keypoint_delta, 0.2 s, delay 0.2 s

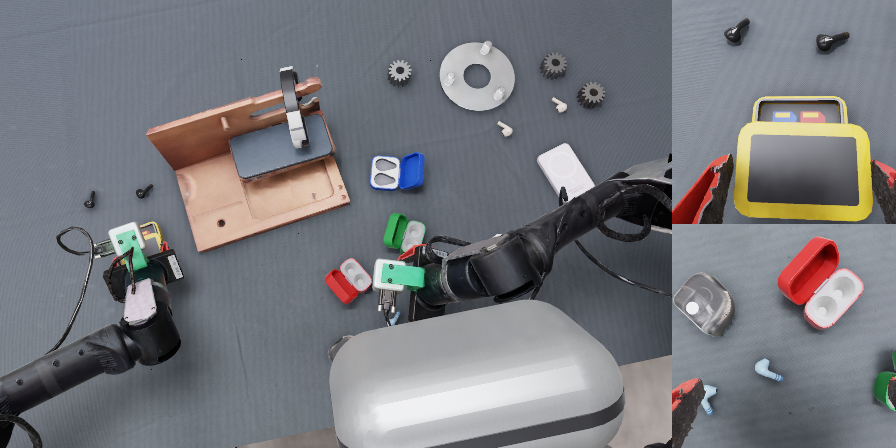R 96 922 122, -45 89 0, 11 6 99, 98. L -315 974 195, -31 72 61, 93 10 36, 70. Camera 1024, 0 97 25, 100 0 0

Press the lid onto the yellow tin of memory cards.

R500500500500500496501500505 L495504520464497484540506514
